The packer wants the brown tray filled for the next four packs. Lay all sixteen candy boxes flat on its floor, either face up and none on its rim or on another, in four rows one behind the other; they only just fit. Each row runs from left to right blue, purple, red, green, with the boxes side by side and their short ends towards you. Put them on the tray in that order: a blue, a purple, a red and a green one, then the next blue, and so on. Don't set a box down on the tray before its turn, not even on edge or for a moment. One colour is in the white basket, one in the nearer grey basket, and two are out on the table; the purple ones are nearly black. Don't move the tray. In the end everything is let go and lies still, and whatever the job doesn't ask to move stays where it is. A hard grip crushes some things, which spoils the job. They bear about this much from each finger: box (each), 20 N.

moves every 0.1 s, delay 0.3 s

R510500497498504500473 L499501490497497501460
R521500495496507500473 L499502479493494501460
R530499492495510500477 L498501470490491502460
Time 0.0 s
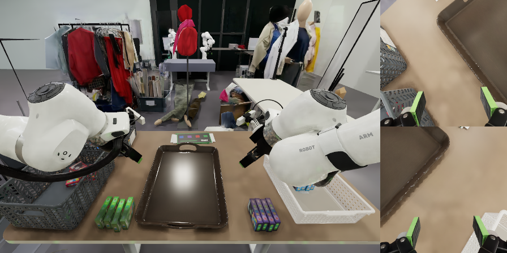C530 R554607372482587545578484561085e601493253 L446604372521586546584509446085e395495249

R531499491494511501487 L497500467490490502460
R533500490494511500500 L497502467490490502467
R533499491494511500500 L497503467490490502476
R532499491494511500500 L497503467489490502485
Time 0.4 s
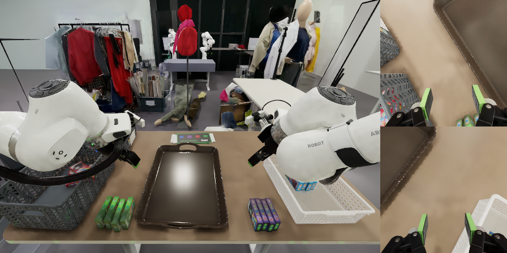C530 R563608370486590542584488552060e602493249 L445605363515591538589504454059e394496243

R532499491494511501500 L498502467489490501494
R533499491494511501500 L498501467489491501500
R533499491494511500500 L498501466490491501500
R531500491493511500500 L499502466490490502500
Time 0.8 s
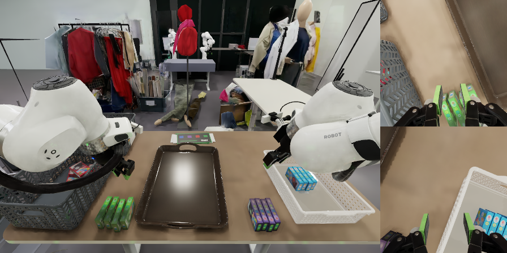C530 R577608367492593536592493538058e603493243 L444607349508596525595501467030e394497235

R532499492493511500500 L499502466490490502500
R519498496496507500500 L499501481494495501500
R517498496497506500500 L500500484495496500500
R517500494497507500500 L499501481493494500500
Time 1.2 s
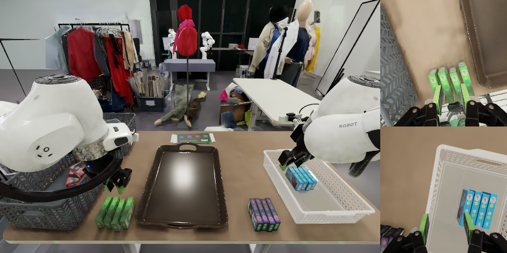C530 R591608363496596528597497523058e603494240 L443608335503599511598499481030e392499229

R522500494496507500500 L499501477493494501500
R511498497498503500500 L500498488497497501500
R507499498498502500500 L501500490497497501500
R510500497498503500500 L500501490496496500500
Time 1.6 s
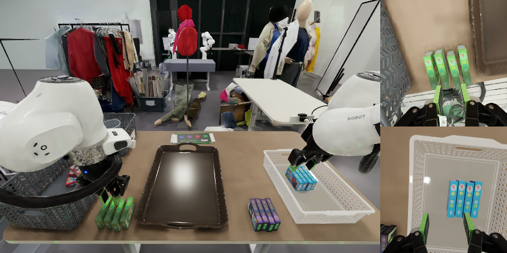C530 R599608361498597523599499513058e603494239 L442609327502600501599498490030e391500227

R512500497498504500500 L500500490497497500500
R509499498499503500500 L500499492498498500500
R507499498499503500500 L500500491498498500500
R508499498498503500500 L500500491497498500500
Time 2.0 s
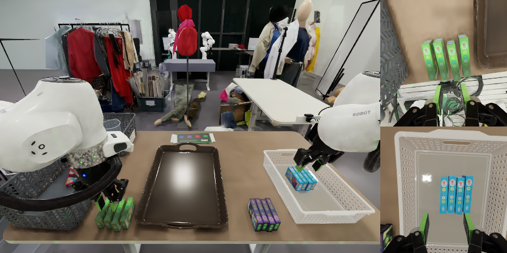C530 R603608360499598520600500508058e602494239 L442609323501600496600499495030e391500226

R508499498498502500500 L500500492498498500500
R507499499498502500500 L501499493498498500500
R505500500 L501499496
L500500498
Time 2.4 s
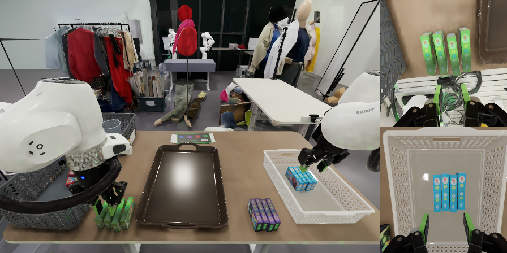C530 R606608359499598518600500504058e602494239 L442609320501600493600499498030e391501225

hold
hold
hold
L506508495503500500485
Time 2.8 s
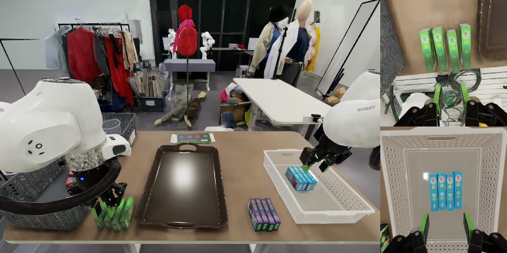C530 R607608359499599517600500503058e602494239 L442609318501600491600499499030e390501224

L511516491507500500485
L515524487509500500487
L513525488509499500500
L508524494505499500500
L504524498
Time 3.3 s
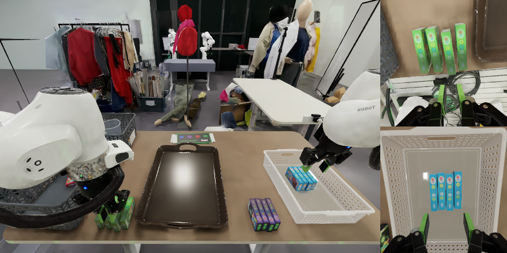C530 R607608359500599517600500503058e602494240 L445614316500600497600500499016e390501223

L502521503
L502518506
L501509509
L500503512
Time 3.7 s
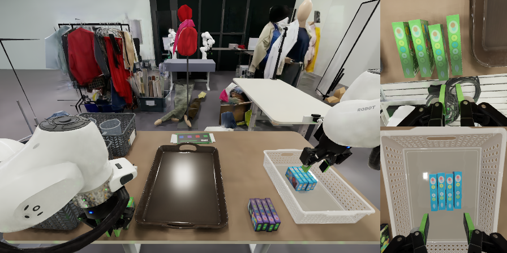C530 R607608359500599517600500502058e602494240 L448623313500600503600500500014e391501224

L501499514
L501500515
R500507506501500499521 L501501519
R500514513501500499521 L500500523
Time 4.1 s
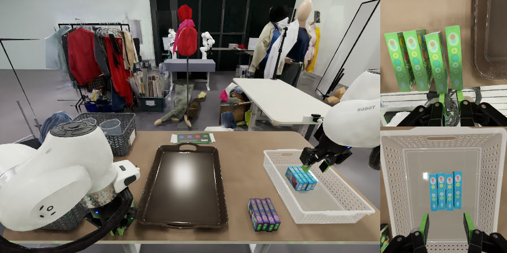C530 R607608359500599517600500502058e602494240 L448627317501600503600499500014e394498230

R500521520500500500518 L501500525
R500522522500500500508 L501500525
R499519516 L501501524
R499518508 L500501525
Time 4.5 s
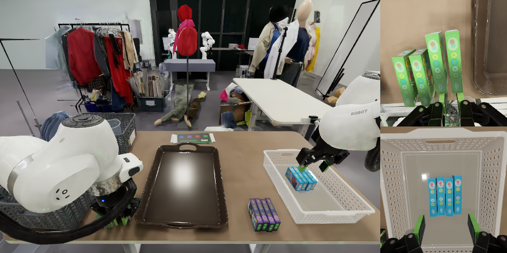C530 R608611362501599517600499502075e602493245 L448627325501600503600499500014e398497237

R499516502 L501500525
R499516501 L501500525
R499515501 L501500521
R499513501 L500501517
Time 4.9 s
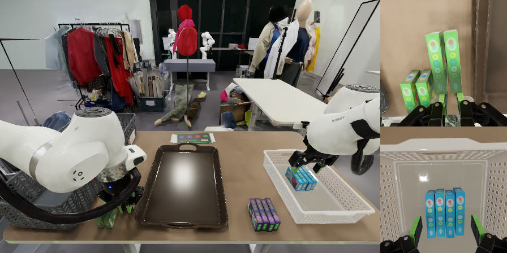C530 R608620367501599517600499503080e602493257 L448627334501600503600499500014e401495246

R499506500500500501484 L500490508
R499502500500500501484 L500479501
R499499500501500501488 L494468499501497500540
L489466501501494500540
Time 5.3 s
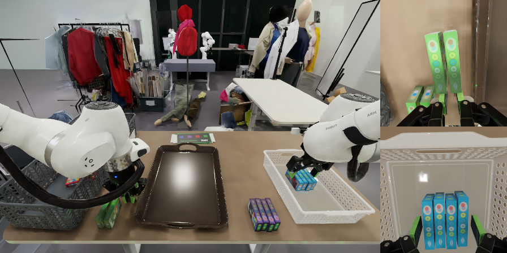C530 R608625367501599517600499502078e602493261 L449626342501600503600499500014e403495252

L486472504501493501540
R500499499 L486474507500492501532
L483472509501490501523
L479470510501490501514
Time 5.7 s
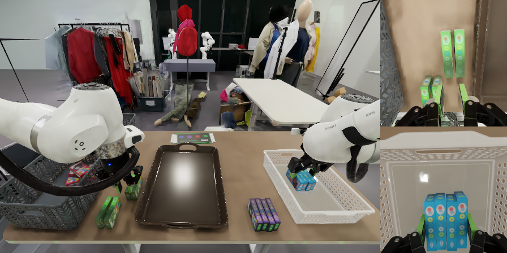C530 R608626368500599517600500502063e602493262 L445613343500600505600500507034e400496243

L488481505501494501506
R506500500 L488484506501494501500
R512500500 L482481509501491501500
R513500500 L480478509501492501500
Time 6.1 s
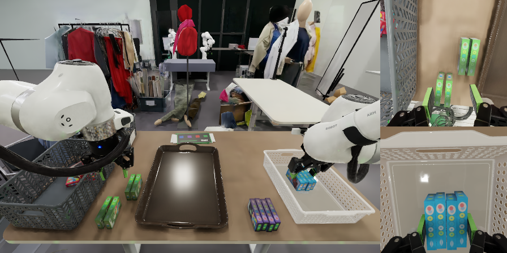C530 R608625367500598517600500502063e602493261 L439603346499600506598500519057e400497238

R513500501 L481481508501492501500
R514500501 L480485511502490501500
R511500501499500499507 L472486514501489502500
R504501501499500499507 L472488514501489502500
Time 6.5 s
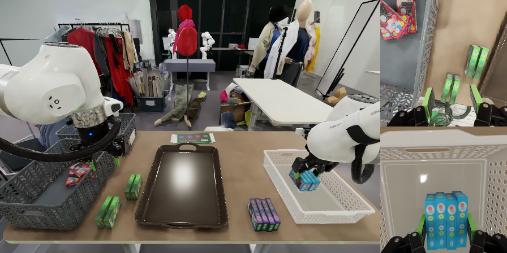C530 R611625367500598518600500502063e603493262 L433596350497600508595500530058e400497235

L472495514501489501500
R501500501 L472499516502489501500
R501494501 L471505516502489501500
R501489501 L473508516502489501500
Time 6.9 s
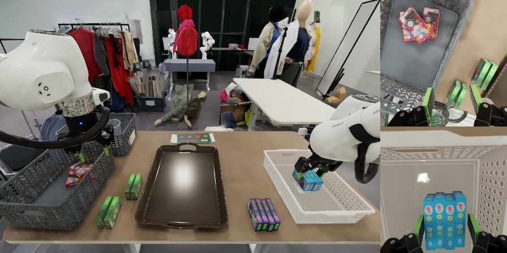C530 R614625367500599517600499502070e603493262 L422591355494599509589501545058e401497235

R501479499 L474514515502489501500
R501474498 L476518515502489501500
R501477493498500500488 L481520512501490501500
R501485489496500500488 L485518509501493501500
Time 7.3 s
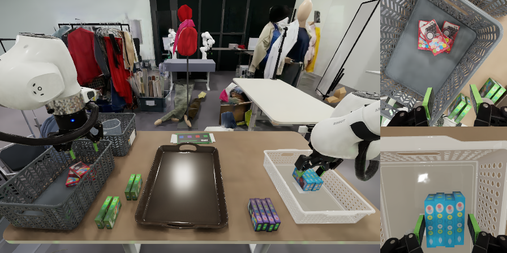C530 R614622368500598517600499502070e603493260 L410593361492599511580500560058e402496239

R501491490496500500491 L488514507501495501500
R501494495 L494508504501497501500
R501496495498500499500 L495508504501497501500
R502497494 L496508504501497501500
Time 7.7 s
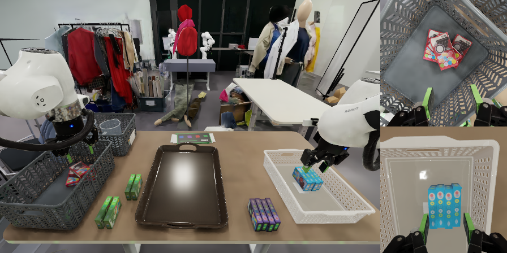C530 R614614365500599514600500503058e603493252 L402600365489599511571500570058e402495246

R501496493498500500500 L494510504501497501500
R501496494 L495508503
R501498495498500500500 L496506503500498500500
R501498496 L497506503
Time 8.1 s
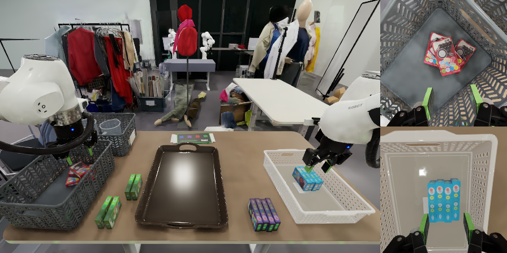C530 R615613363500599512600500503058e603493251 L400604366488599512568500573058e402495248

R501497495498500500500 L497507504500498501500
R501496496 L497506503
R501498497 L498503502
hold
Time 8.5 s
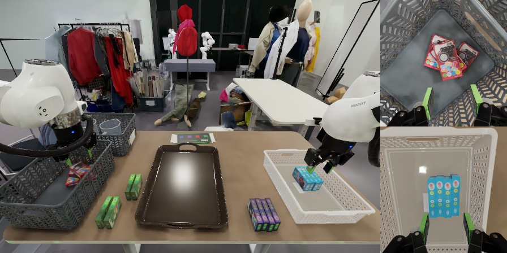C530 R615612361500600510600500503058e603493249 L399606367488599511566500575058e402495250

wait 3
R502505506499500495500
R503511513500500491500
R503517517500501489500
R503519515500501490500
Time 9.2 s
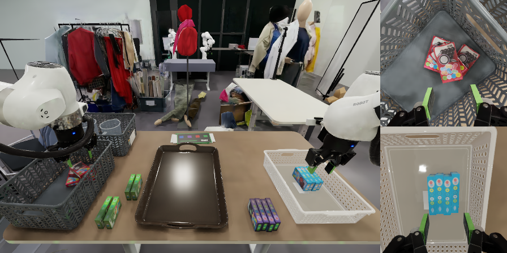C530 R615611360501600509600499503058e603493249 L398607367487598511565500576058e402495252

R503514508500501494500
R501511505
R502508501
R501507501
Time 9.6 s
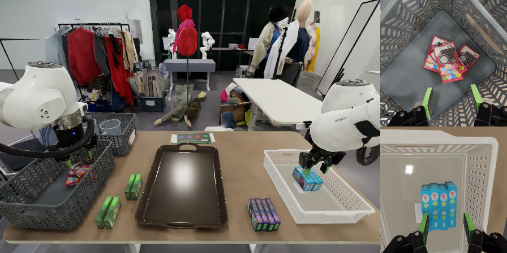C530 R616618365514599508599486502058e601493257 L398607368487598511565500576058e402495252

R498506501
R497507500
R489507500
R480507500
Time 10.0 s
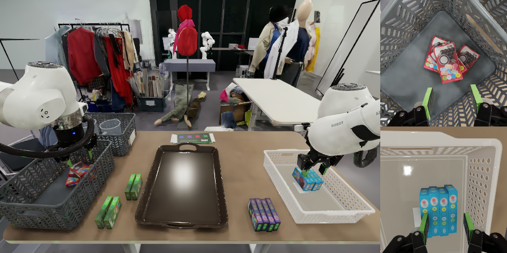C530 R617620366515599509599485502058e601493260 L398607368487598511565500576058e402495252

R472505499
R500500500500500500500
R500500500
R511498500
R497501500
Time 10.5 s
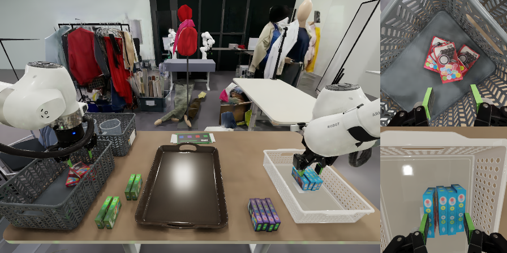C530 R611620366515598509599485502058e601493260 L398607368487598511565500576058e402495252

R496501500
hold
hold
hold
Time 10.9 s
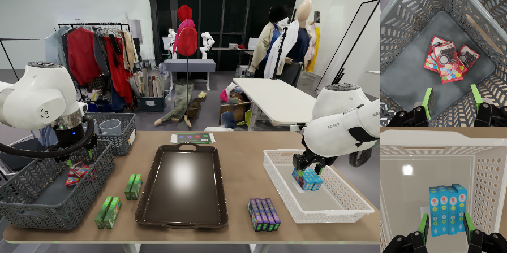C530 R613620366515598509599485503058e601493260 L398607368487598511565500576058e402495252

hold
R502499501
R504498502500501501500
R506498501
R506500500
R503502500
R501503500
R500504501
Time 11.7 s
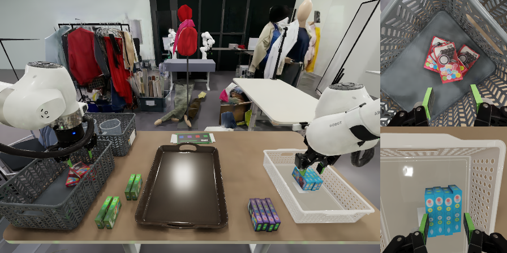C530 R615619367515598509599485502058e601493260 L398607368487598511565500576058e402495252

R500504500
R500504500
R500503500
R500503500
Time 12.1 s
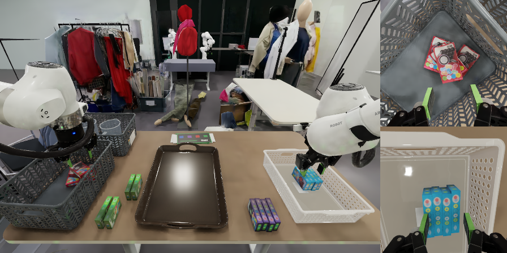C530 R615620367515599509599485502058e601493260 L398607368487598511565500576058e402495252

R500503500
R500503500
R500503500
R500503500
R500503500
R500503500
R500503500
R500503500
R500503500
R500503500
R498504500
R495504500
R487504500
R480504500
R476502499
R478499499
R487497499
R490495494499500504500
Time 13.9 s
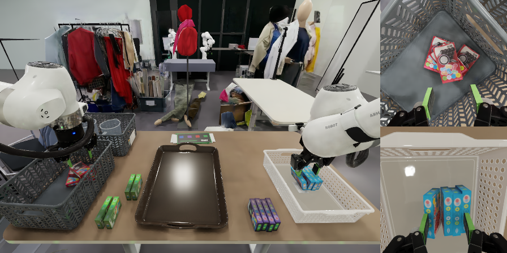C530 R610620367514598509599485502058e601493260 L398607368487598511565500576058e402495252

R491494491499500506500
R491494492499500506500
R491495493500500504500
R493497494500500504500
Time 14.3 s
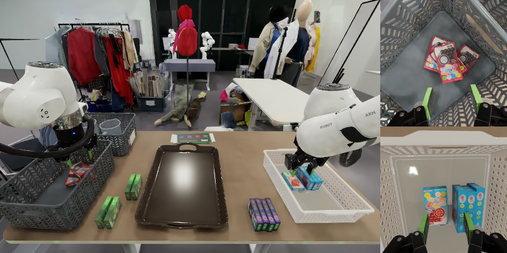C530 R604619366512599509599488502058e600493259 L398607368487598511565500576058e402495252

R493496494500500504500
R494496494500500504500
R494497495499500504500
R493497494499500503500
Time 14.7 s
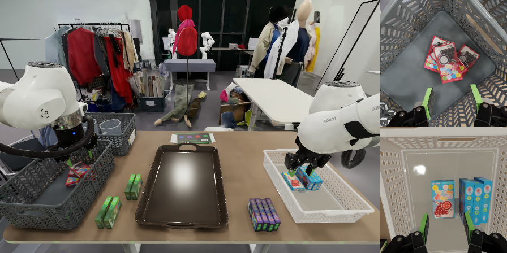C530 R601618363506599509600494501058e600493255 L398607368487598511565500576058e402495252

R494497495500500503500
R496498497
R498500499
R499500500
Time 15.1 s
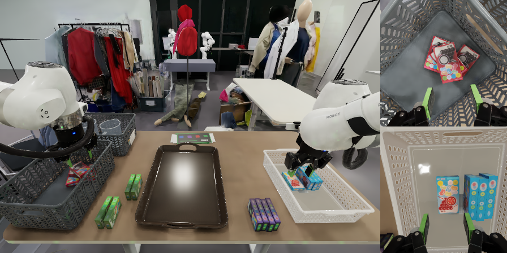C530 R599616361502600509600498501058e601493252 L398607368487598511565500576058e402495252

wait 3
R501504508499499501493
R503509516499498501493
R505517520
R504521517500498500500
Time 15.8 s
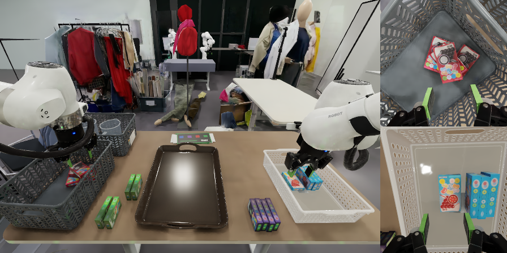C530 R599616361500600509600499502057e601493252 L398607368487598511565500576058e402495252

R503522508
R502521503
R500517500
R499513500
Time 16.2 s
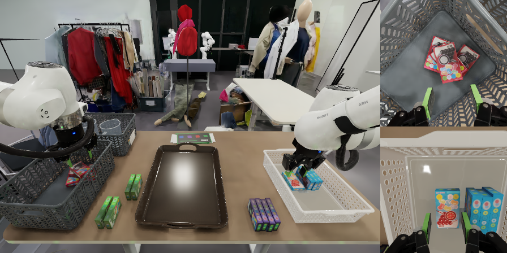C530 R600623367500600508600500504051e601493262 L398607368487598511565500576058e402495252

R498506501
R497503500
R496503500500501500494
R496503500500501500494
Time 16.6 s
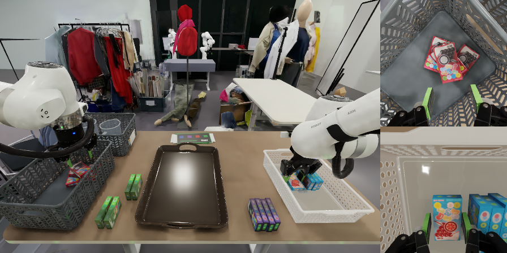C530 R601630367500600508600500505051e601494268 L398607368487598511565500576058e402495252

R497502500500500500495
hold
R498489500
R496477501
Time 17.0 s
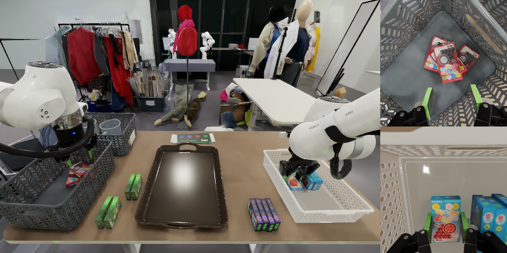C530 R599630368500600508600500504045e601494268 L398607368487598511565500576058e402495252

R489458502
R483449503499501500500
R476452505
R474460507499502499500
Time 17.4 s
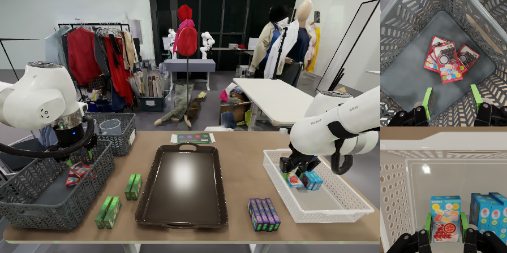C530 R598624368499600509600500504045e601494265 L398607368487598511565500576058e402495252

R472475508
R471483508
R471493508
R469498510
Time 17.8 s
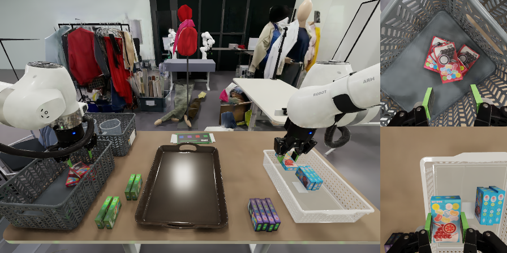C530 R588606371500600509600500503045e600493256 L398607368487598511565500576058e402495252

R468503510499501500500
R468504510
R469505509
R469506510500501499500
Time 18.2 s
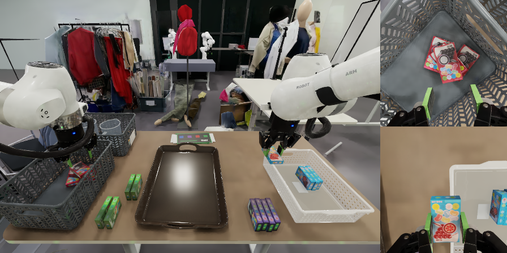C530 R575603374500600508600500502045e598493260 L398607368487598511565500576058e402495252

R469506510
R468507511
R468506511500501500500
R468506511
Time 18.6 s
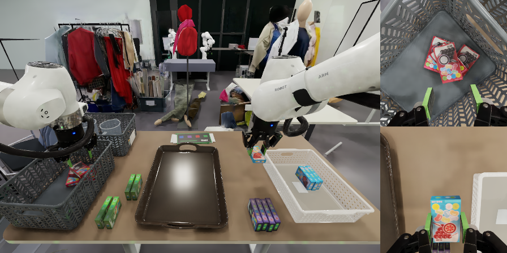C530 R561605378500600508600500501045e596494267 L398607368487598511565500576058e402495252

R468506510
R468505510501501499500
R469505510
R469506511
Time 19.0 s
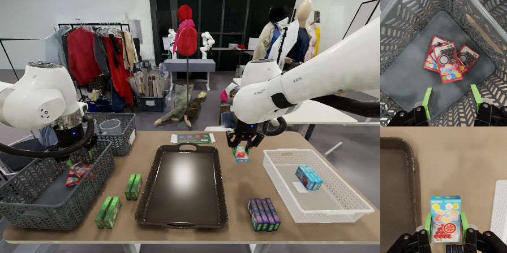C530 R548608382499600508600501501045e593497276 L398607368487598511565500576058e402495252

R468506511499501500500
R468506511
R468505510
R469505510500501499500
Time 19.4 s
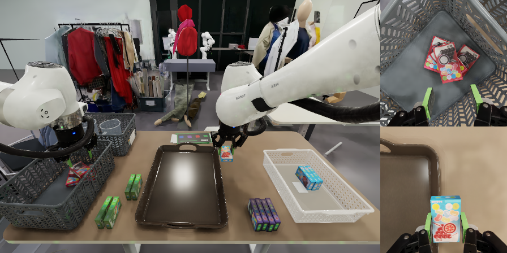C530 R534611385500600508600500500045e589500283 L398607368487598511565500576058e402495252

R469505510
R469505511
R468506510500501499500
R468506510
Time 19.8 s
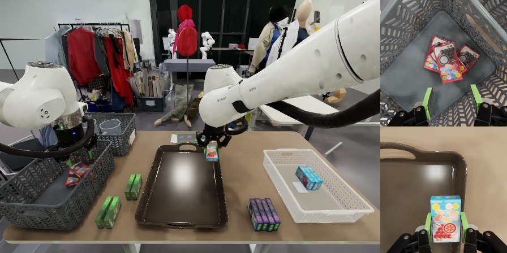C530 R520614389499600508600501499045e584505292 L398607368487598511565500576058e402495252

R468505510500502499500
R469505511
R469505512
R468505511
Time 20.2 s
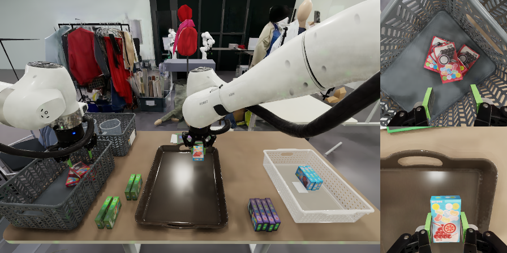C530 R507616393500600508600500498045e578512299 L398607368487598511565500576058e402495252

R471504510
R476503509
R482502508
R491501505
